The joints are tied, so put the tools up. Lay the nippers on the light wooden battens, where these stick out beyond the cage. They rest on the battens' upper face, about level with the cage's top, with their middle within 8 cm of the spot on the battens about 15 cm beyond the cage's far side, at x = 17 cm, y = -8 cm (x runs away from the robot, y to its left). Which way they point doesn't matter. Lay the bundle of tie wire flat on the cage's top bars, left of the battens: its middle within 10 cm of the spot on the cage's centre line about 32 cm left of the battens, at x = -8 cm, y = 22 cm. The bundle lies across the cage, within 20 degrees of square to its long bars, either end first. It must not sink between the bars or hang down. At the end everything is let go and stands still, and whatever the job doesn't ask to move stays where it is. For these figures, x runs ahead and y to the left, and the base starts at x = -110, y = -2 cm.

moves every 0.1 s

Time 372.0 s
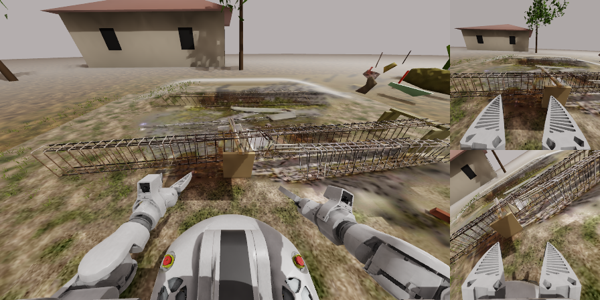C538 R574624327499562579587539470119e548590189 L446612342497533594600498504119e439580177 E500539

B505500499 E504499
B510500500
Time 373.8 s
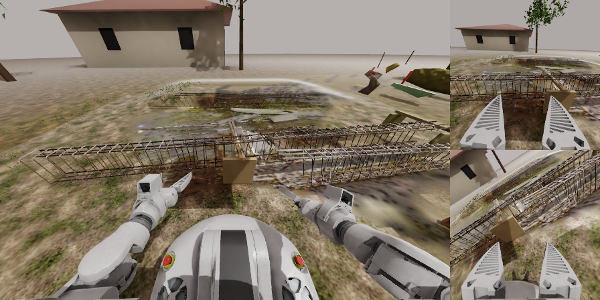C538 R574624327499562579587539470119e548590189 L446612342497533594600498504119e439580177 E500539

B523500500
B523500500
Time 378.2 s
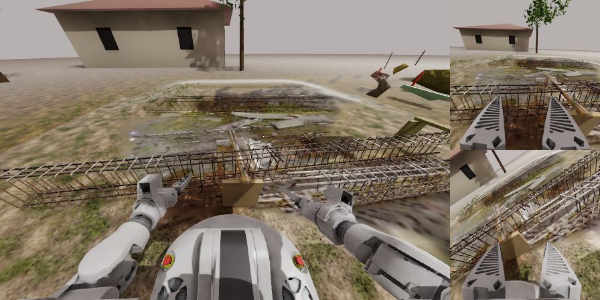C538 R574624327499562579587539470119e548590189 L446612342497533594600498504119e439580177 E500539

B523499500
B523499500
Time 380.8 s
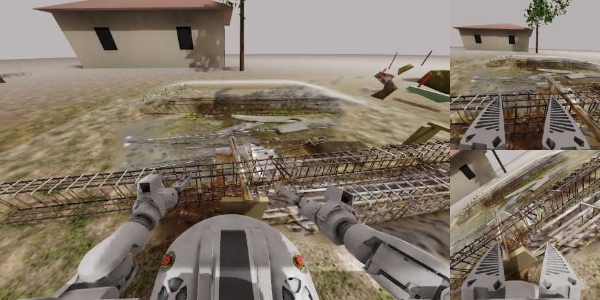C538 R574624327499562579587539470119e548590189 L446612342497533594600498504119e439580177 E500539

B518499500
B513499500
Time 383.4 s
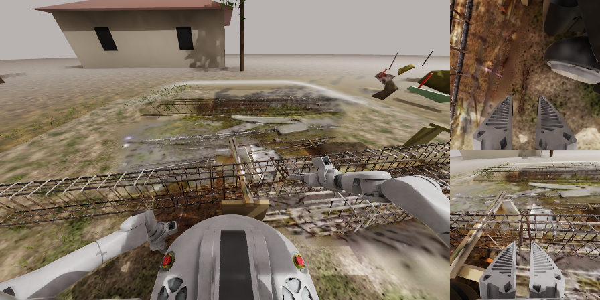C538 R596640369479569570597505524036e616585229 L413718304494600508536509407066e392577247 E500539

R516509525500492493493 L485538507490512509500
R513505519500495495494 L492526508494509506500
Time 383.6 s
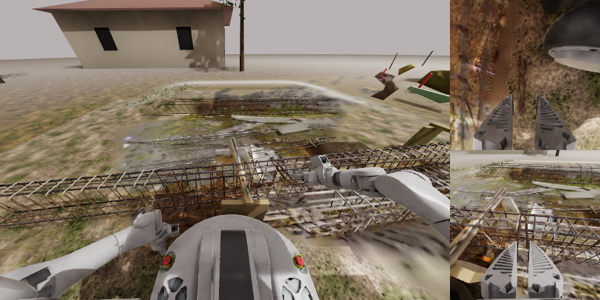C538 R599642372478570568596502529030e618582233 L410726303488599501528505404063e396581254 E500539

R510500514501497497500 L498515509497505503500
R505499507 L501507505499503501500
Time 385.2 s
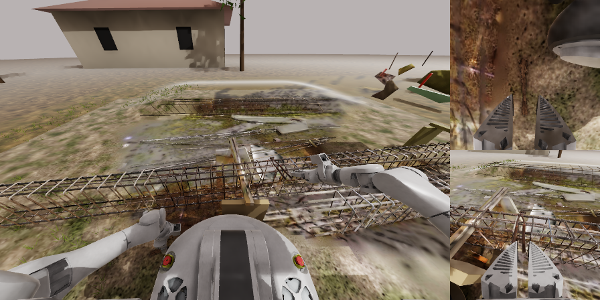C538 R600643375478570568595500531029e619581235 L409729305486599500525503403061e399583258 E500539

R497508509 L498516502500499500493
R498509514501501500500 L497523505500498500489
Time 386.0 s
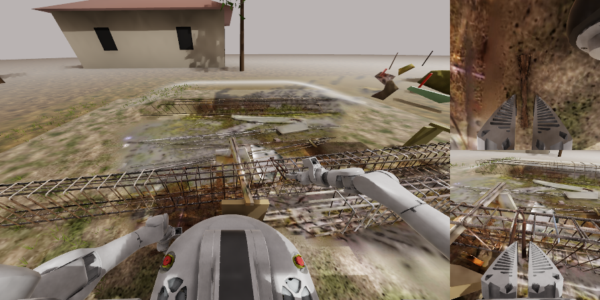C538 R598654381479570568595499530029e616585241 L407743306485599499527503404046e408589263 E500539

R500503505 L502507503
R500500504 L502503503
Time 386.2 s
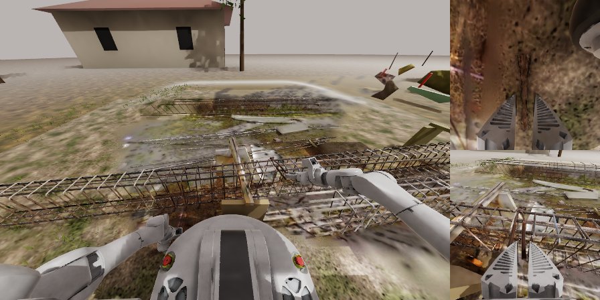C538 R598654382479570568595500530029e615586241 L407744306485599499527503404046e409590264 E500539

R500499502 L502501502
R500499502 L502500502
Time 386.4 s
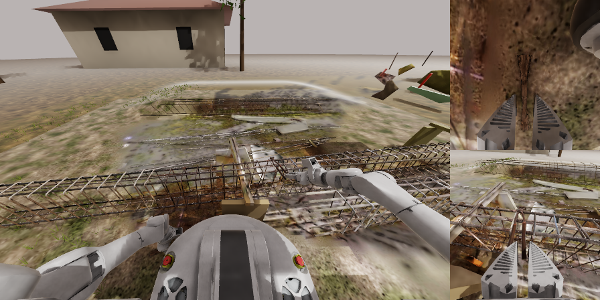C538 R598654382479570568595500530029e615586242 L408744306485599499527503404046e410590264 E500539

R500499502 L502500502
R501499502 L502500502
R501498502 L502500502
R500498501 L501500502
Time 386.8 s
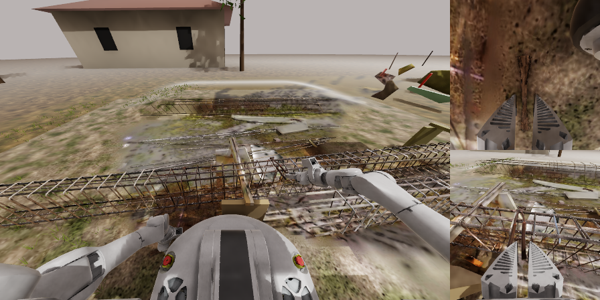C538 R598655382479570568595500530029e615586242 L408744306486599500527504404046e410590264 E500539

R500498501
R500498501
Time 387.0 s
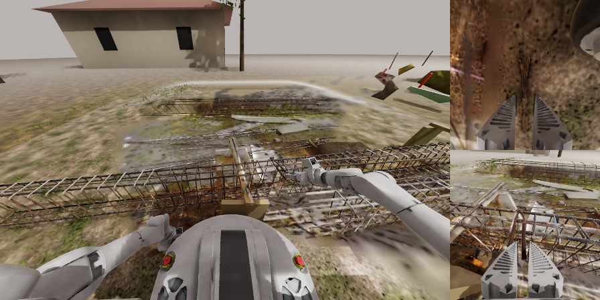C538 R598654382479570568595500530029e615586242 L408744306486599500527504404046e410590264 E500539

R501498501
R501499501
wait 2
R501498501500501500493 L499501501500500500483
R501498501500501500492 L499503501500500500483
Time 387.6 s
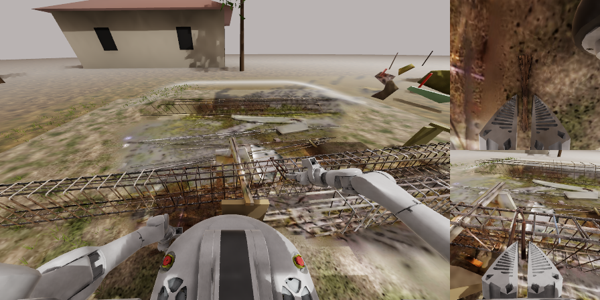C538 R598655382479570568595499530023e615586242 L408745306485599500527504404032e410590264 E500539

R500498501500501500475 L501502501500500499464
R500497502500500500480 L502501501500500499472
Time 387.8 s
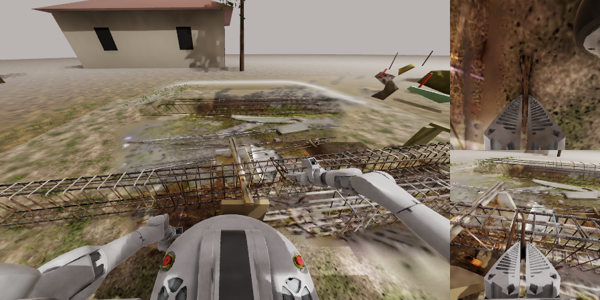C538 R598655382479570568595499530012e615586242 L408745306486599500527504404011e410590265 E500539

R499497502500500501489 L501500501500500500489
R499497502501500501489 L501500501500500500489
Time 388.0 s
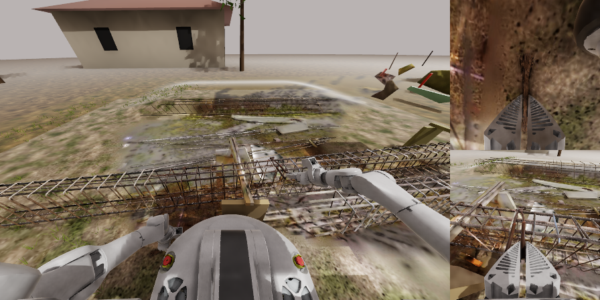C538 R598655382479570568595499530012e615586242 L408745306486599500528504404011e410590265 E500539

R499498501501500500489 L501500501500500500489
R499496503 L500495501
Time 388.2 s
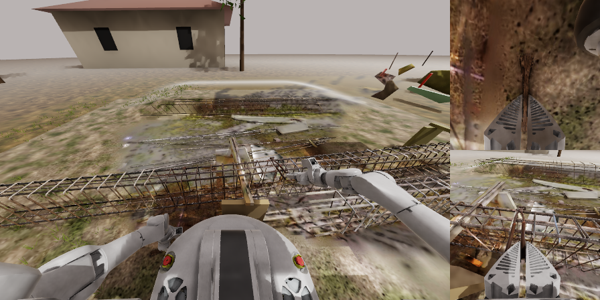C538 R598655382479570568595499530012e615586242 L408745307486599500528504404011e410590265 E500539

R499493505502500501490 L500490501
R498486508503500501490 L498475499
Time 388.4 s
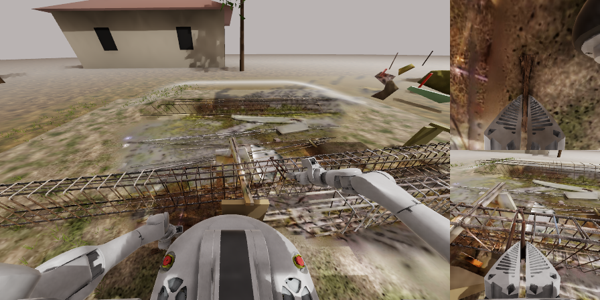C538 R598654382479569569595499530012e615586242 L409742308487599500528504404011e408589264 E500539

R498481510504501501490 L496464498
R497474511502501501490 L493455499
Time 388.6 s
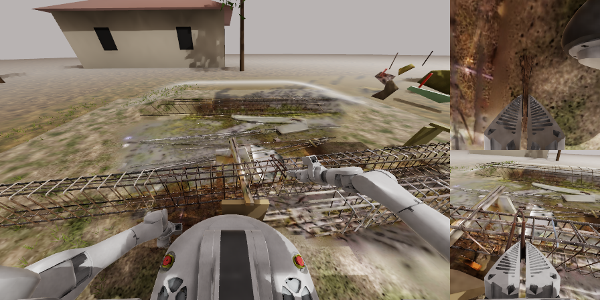C538 R598651384479568570596499529012e615586242 L409734308487599500528503404011e403586261 E500539

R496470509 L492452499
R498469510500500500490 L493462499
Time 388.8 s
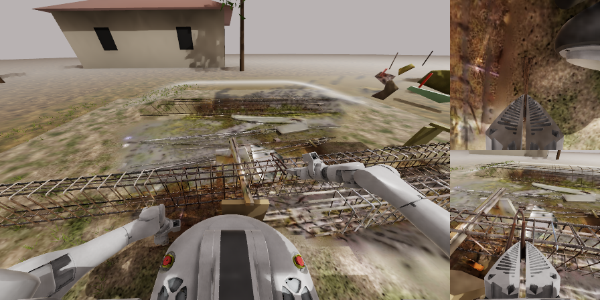C538 R597646385479569570596500529012e616585244 L409725309487599500528504404001e398582259 E500539

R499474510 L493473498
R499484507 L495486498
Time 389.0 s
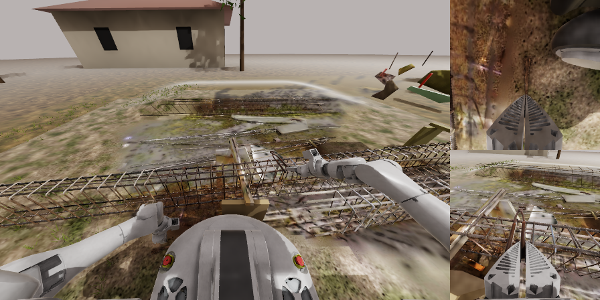C538 R597643386479569569596499529012e616584246 L408721309487599500528504404000e396580258 E500539

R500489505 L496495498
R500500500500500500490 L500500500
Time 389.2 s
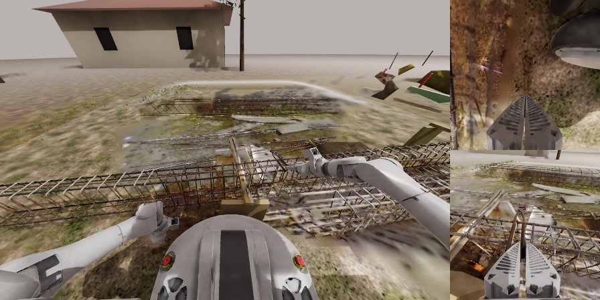C538 R597642386479569569596499529012e616584246 L408720309487599500528504404000e396579258 E500539

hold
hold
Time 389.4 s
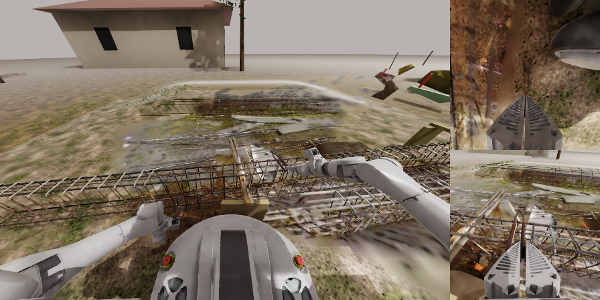C538 R597642386479569569596499530012e616584246 L409720309487599500528503404000e396579258 E500539

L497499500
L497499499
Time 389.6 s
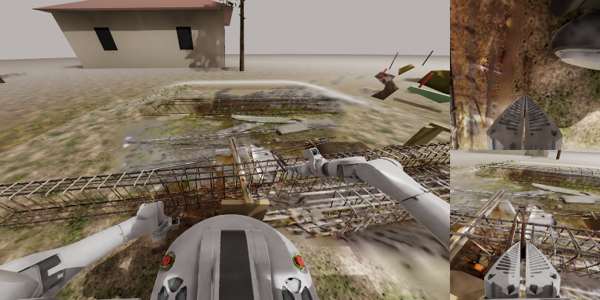C538 R597642386479569569596499529012e616584246 L408720309486599500528504404000e396579258 E500539

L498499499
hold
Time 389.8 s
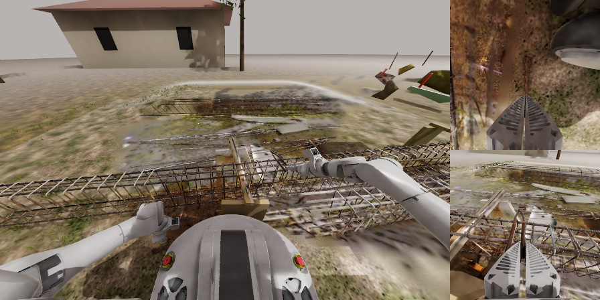C538 R597642386479569569596499529012e616584246 L408720309486599500528504404000e396579258 E500539

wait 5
L500508499500500499514
L500516499500500499510
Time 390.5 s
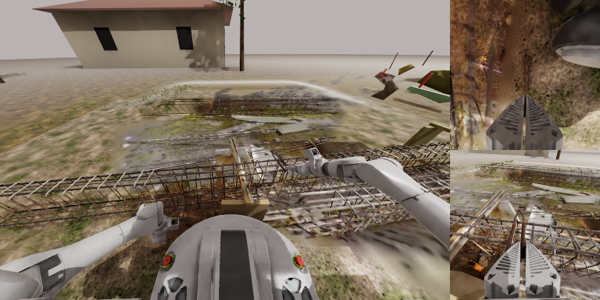C538 R597642386479569569596499529012e616584246 L407722308486599500528504404005e397580258 E500539

L502531498500501499532
L504542498500502500524
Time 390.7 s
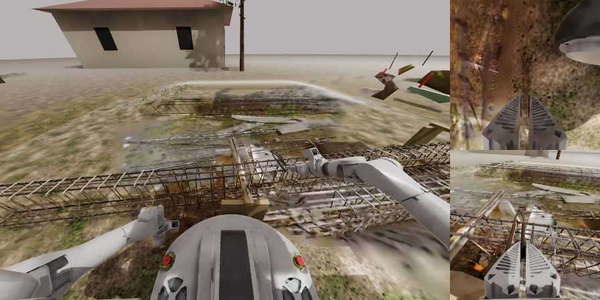C538 R597642386479569569596499529012e616584246 L406729307485599499527503404025e399583259 E500539

L505537501500502500525
L505528504501502499514
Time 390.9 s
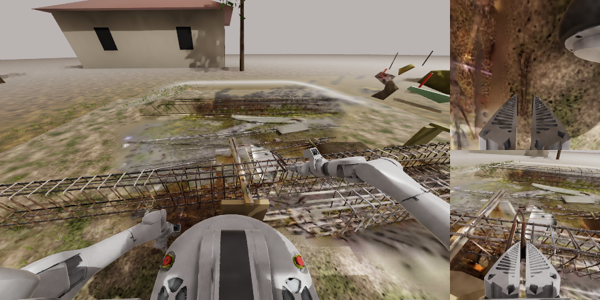C538 R597642386479569569596499529012e616584246 L407735306485599499526503404041e404586261 E500539

L504521505501501499506
L504519503
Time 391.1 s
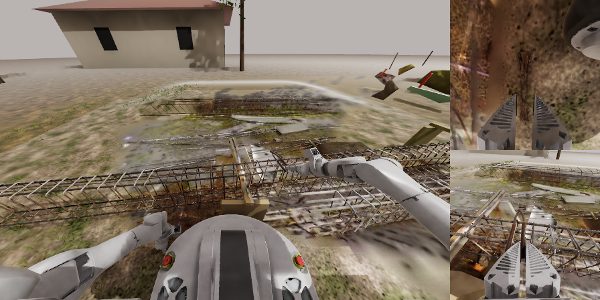C538 R597642386479569569596499529012e616584246 L406740306485599499526503403044e406588262 E500539

L504516505
L504514505
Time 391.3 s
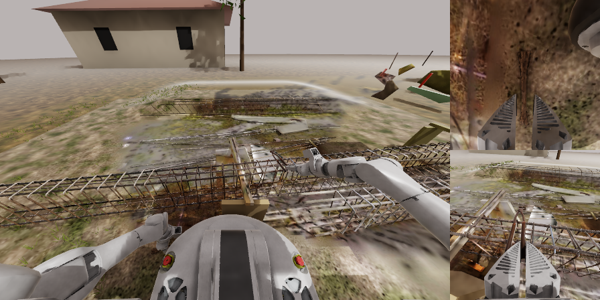C538 R597642386479569569596499529012e616584246 L406743306485599499526503403044e409589264 E500539

L504510504
L505506504
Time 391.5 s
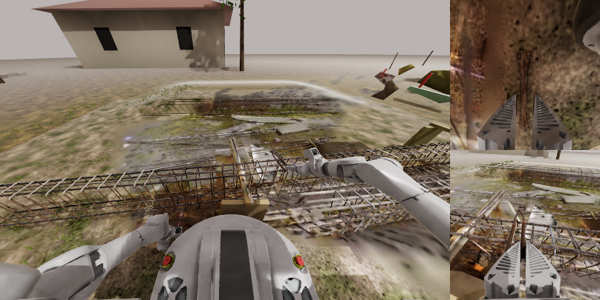C538 R597642386479569569596499529012e616584246 L407744306485599499526503403044e410590265 E500539

L504503504
L504501504
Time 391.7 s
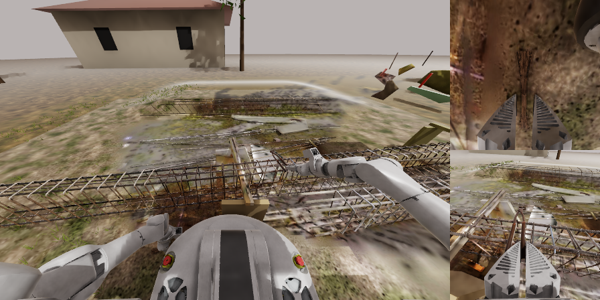C538 R597642386479569569596499529012e616584246 L407745307485599499526503403044e411590265 E500539

L503501504
L503500504
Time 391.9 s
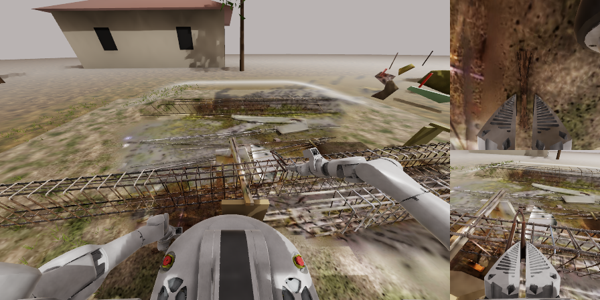C538 R597642386479569569596499529012e616584246 L407745307485599499526503403044e411590265 E500539

L503500503
L503500503
L503500503
L503500503
L503500503
L503500503
L503500503
L502500503
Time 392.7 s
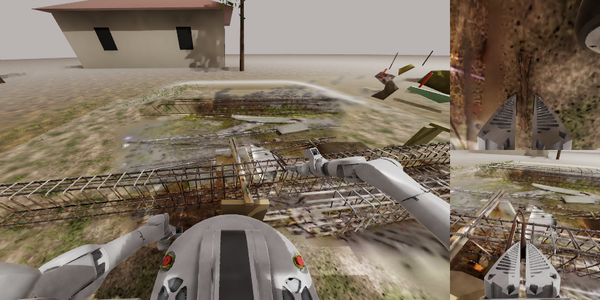C538 R597642386479569569596499529012e616584246 L407745307485599499526503403044e411590265 E500539

L502500502
hold
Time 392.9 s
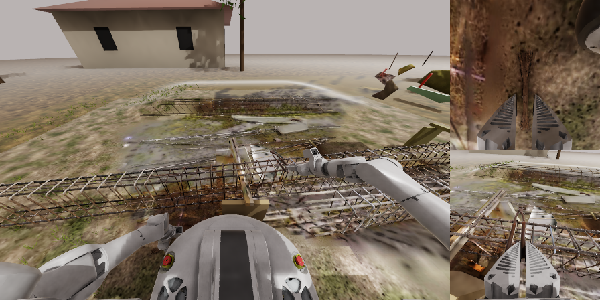C538 R597642386479569569596499529012e616584246 L407745307485599500525503403044e411590265 E500539

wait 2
L501501501500500500486
L501502501500500500486
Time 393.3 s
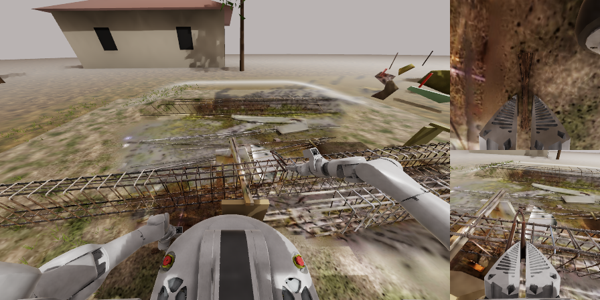C538 R597642386479569569596499529012e616584246 L407745308485599500525503403032e411590265 E500539

L500502501500500500464
L500501500500500500471
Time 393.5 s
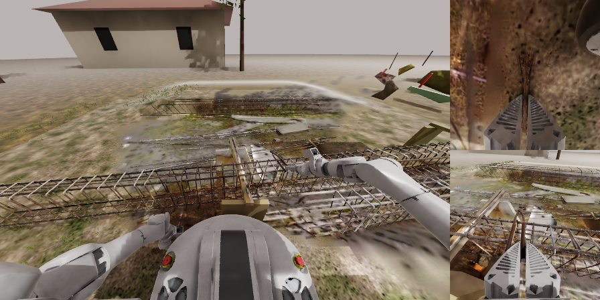C538 R597642386479569569596499529012e616584246 L408745308486599500525504403011e411590266 E500539

L498500498500500500489
L498500498500500500489
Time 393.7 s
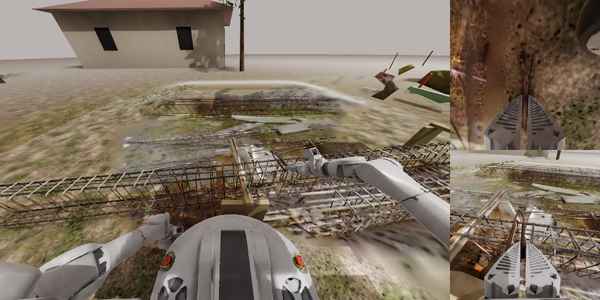C538 R597642386479569569596499529012e616584246 L408745308486599500525504403011e411590266 E500539

L499500498500500500489
hold
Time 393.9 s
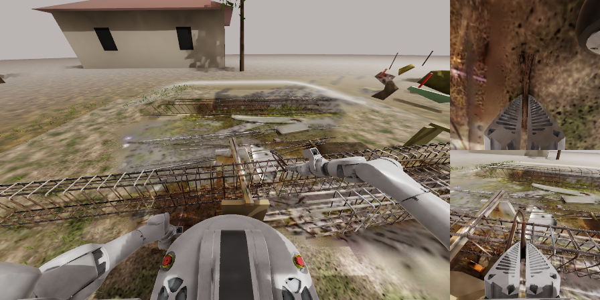C538 R597642386479569569596499529012e616584246 L408745308486599500525504403011e411590265 E500539

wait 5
L499495500
L499490500
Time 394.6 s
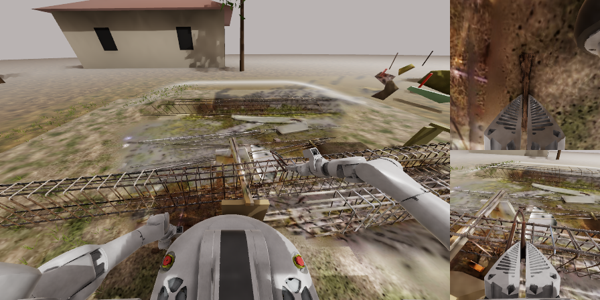C538 R597642386479569569596499529012e616584246 L408744309486599501525504403011e410590265 E500539

L497476499
L496465499
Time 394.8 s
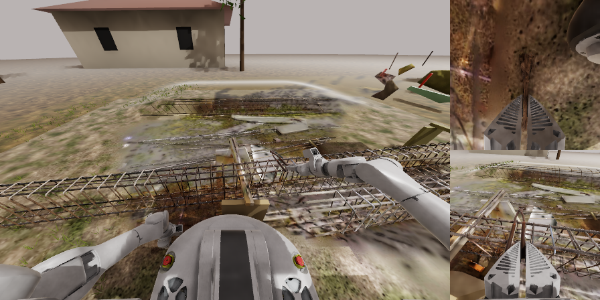C538 R597642386479569569596499529012e616584246 L409738309487599500525504403011e406588263 E500539

L494455500
L493451500
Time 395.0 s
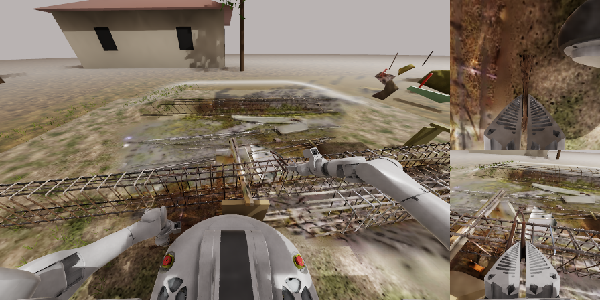C538 R597642386479569569596499529012e616584246 L409729309487599500525503403011e401584260 E500539

L492461500
L493473500
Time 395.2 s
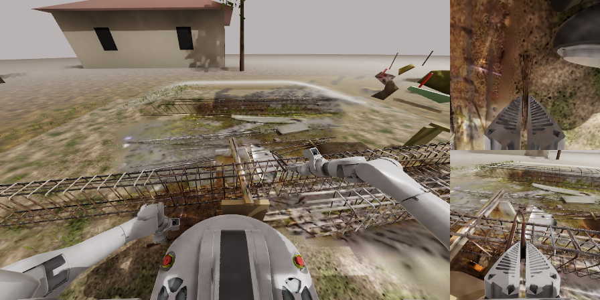C538 R597642386479569569596499529012e616584246 L408722309487599500525503403011e397580258 E500539

L495487499
L496495500
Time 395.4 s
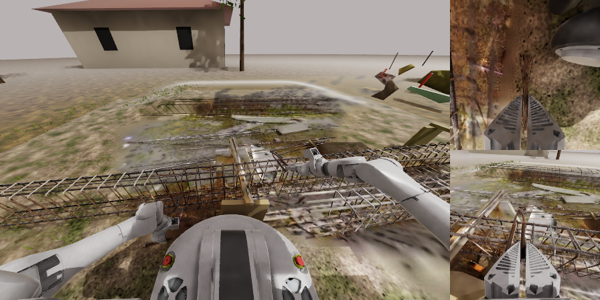C538 R597642386479569569596499529012e616584246 L408720309487599500525504403011e396579258 E500539

L497499499
L497499500
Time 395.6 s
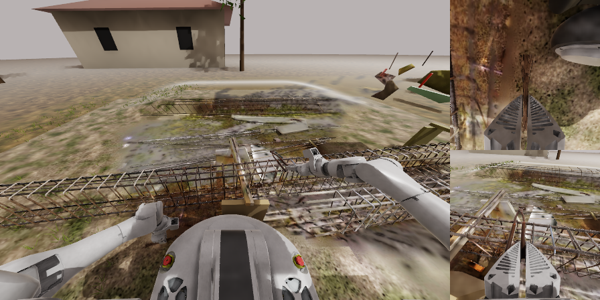C538 R597642386479569569596499529012e616584246 L407720309486599500525504403011e396579258 E500539

hold
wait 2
R496499503 L498492505500502500490
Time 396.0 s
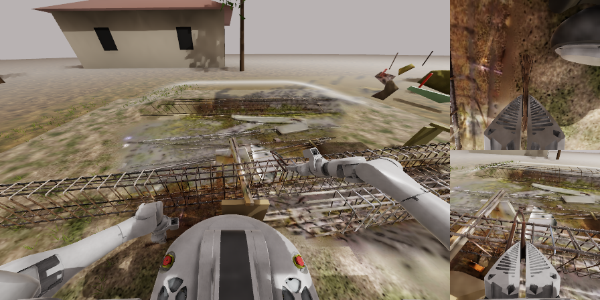C538 R597642386479569569596499529012e616584246 L407720309486599500525503403011e395579258 E500539

R492499506 L498484511500504500490
R481500512500501500490 L499465527501510500490
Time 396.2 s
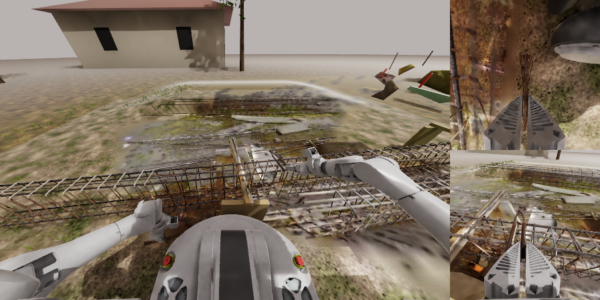C538 R595643388480569569596498529012e615585248 L406716311486599500522503402011e394576259 E500539

R472500518 L499451537501515500490
R464497523500501501490 L498439543501517500490
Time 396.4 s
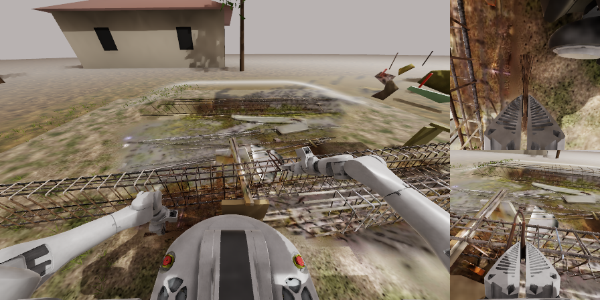C538 R589644391481570569596498528012e612587252 L406705318486599501511502401011e391571261 E500539

R464494527501502501490 L499434543501518500490
R464494527 L503429539502521500490e483453515
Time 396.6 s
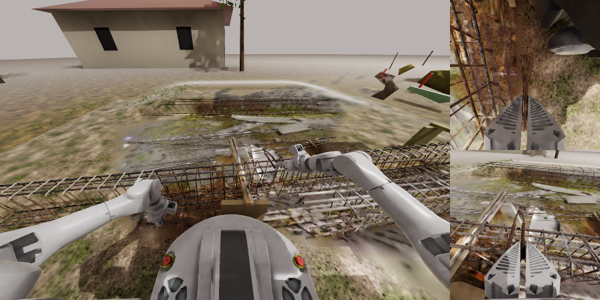C538 R582643396481570569596499527012e607590257 L407693325487599503498502400011e388564264 E500539

R463496526501502501490 L505427534502524500490e484449512
R465496526 L508423528501527500490
